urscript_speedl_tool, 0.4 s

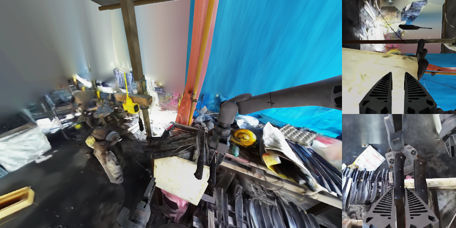R 244 536 352, -8 98 -20, -93 0 38, 29. L -105 651 308, 25 7 97, 2 -100 7, 37. Base. Camera 563, 0 50 87, 100 0 0

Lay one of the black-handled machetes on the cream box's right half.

speedl(in_tool([0.002, 0.003, -0.001, -0.01, 0.00, 0.00]), a=5) # right
rq_move(233) # right
speedl(in_tool([0.000, 0.000, 0.000, 0.00, 0.00, 0.00]), a=5) # left
rq_move(174) # left
set_base([0.000, 0.000, 0.000])
